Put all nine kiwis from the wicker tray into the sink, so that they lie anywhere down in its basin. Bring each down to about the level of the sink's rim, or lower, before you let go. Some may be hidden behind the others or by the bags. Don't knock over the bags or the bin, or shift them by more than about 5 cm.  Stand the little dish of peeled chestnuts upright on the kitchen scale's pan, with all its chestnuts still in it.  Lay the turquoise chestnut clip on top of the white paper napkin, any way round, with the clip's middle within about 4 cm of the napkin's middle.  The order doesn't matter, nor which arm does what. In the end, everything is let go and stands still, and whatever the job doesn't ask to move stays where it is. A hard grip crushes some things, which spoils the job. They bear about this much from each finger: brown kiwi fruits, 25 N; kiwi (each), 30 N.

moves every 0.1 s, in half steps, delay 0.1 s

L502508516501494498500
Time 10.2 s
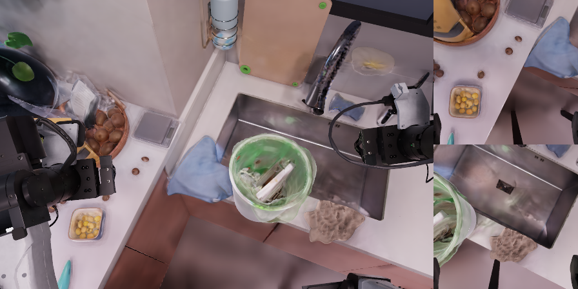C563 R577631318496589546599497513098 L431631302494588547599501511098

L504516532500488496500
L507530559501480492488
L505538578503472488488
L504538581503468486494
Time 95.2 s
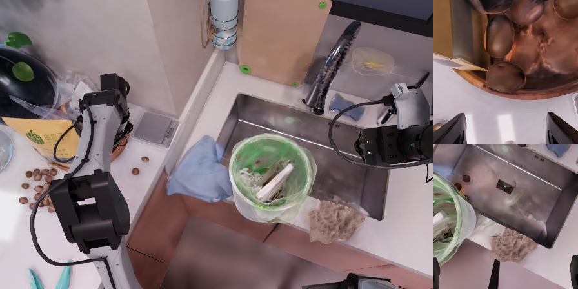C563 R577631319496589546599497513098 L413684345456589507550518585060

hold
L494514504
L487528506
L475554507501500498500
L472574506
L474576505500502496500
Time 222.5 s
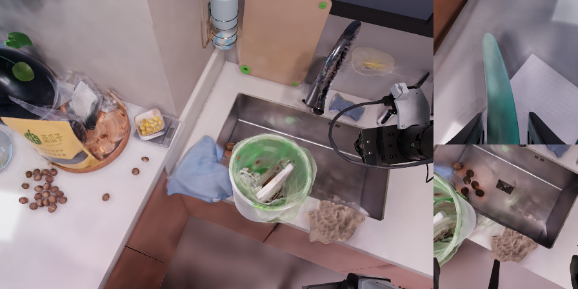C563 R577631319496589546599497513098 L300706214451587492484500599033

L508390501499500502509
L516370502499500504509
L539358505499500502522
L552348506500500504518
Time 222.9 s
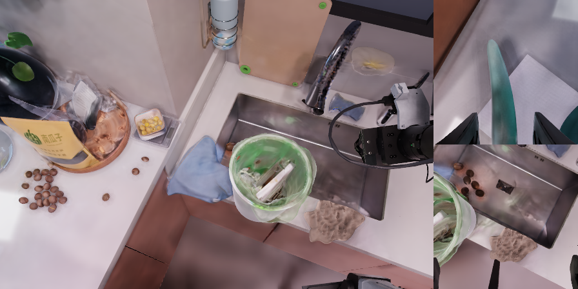C563 R577631319496589546599497513098 L301698215453588492484501599046

L552358506500500506519
L552384506500500504511
L540432503501500498506
L529472503
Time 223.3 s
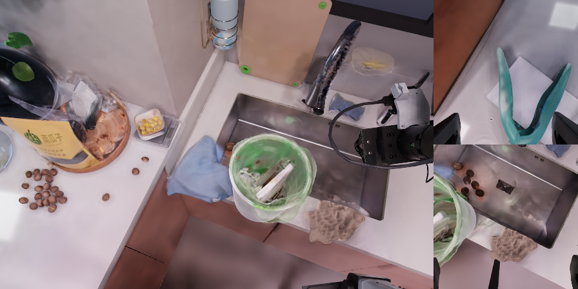C563 R577631319496589546599497513098 L306678215448585491484500599069

L521490502500500494500
L514488502
L511484500
L510484502
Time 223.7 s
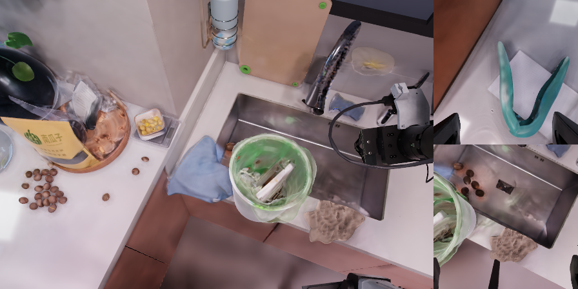C563 R577631319496589546599497513098 L308677215450586491484501599069

L508484501
L506482500
L502482501
L500482500
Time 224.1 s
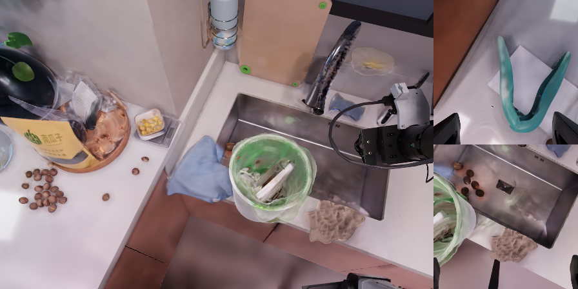C563 R577631319496589546599497513098 L309678215452587491484501599069

L500488500
hold
hold
hold
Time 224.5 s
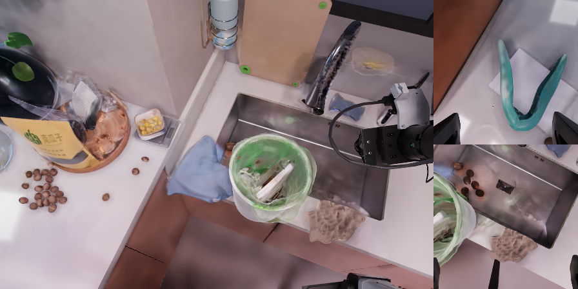C563 R577631319496589546599497513098 L309675215450586491484501599069

hold
hold
hold
hold
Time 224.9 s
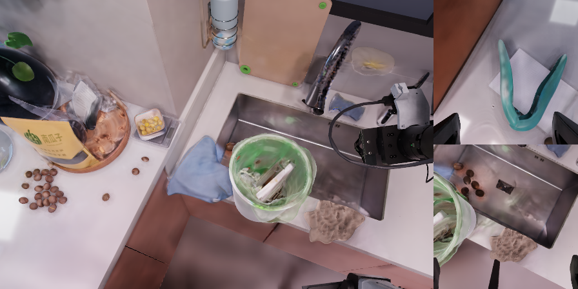C563 R577631319496589546599497513098 L309675215450586491484501599069

hold
hold
hold
hold
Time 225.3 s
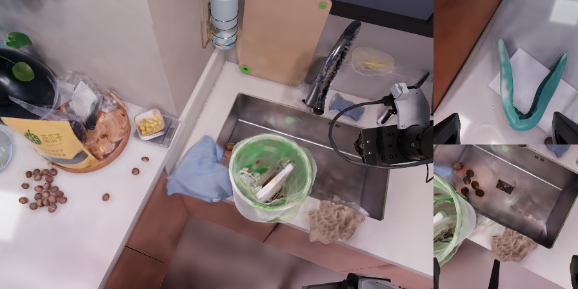C563 R577631319496589546599497513098 L309675215451587491484501599069

hold
hold
hold
hold
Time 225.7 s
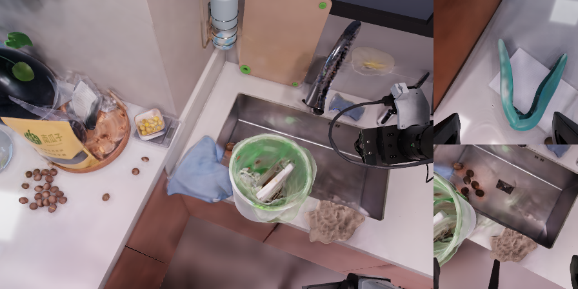C563 R577631319496589546599497513098 L309675215451587491484501599069

done
